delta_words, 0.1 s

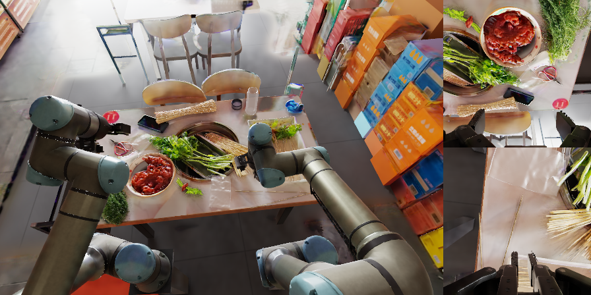R 123 907 480, 5 100 8, -24 -6 97, 14. L -384 640 504, -3 87 50, -100 -1 -4, 88. Camera 1067, -2 83 56, 100 3 0

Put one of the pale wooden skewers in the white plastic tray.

R left 36 down 58 near 8 tipnear 4 cw 14 tipleft 3 open 1
